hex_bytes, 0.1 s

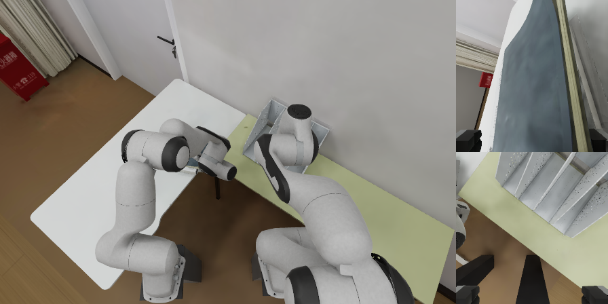R 190 862 446, -2 100 -1, 100 2 2, 78. L -187 1184 609, -65 52 55, 57 82 -10, 78. Camera 1244, -2 88 48, 100 2 0

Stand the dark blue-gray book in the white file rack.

80080080080080080000080A7E17EE800800800000
